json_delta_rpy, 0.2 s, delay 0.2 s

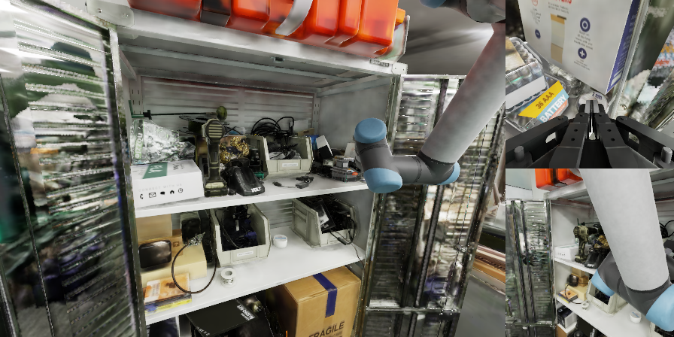R 664 -298 363, 43 -70 -57, -85 -53 0, 1. Camera 183 437 527, 87 -45 -20, -45 -89 2

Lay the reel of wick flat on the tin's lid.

{"arm": {"position": {"x": 0.0, "y": -0.2, "z": -3.9}, "grip": 0.00}}
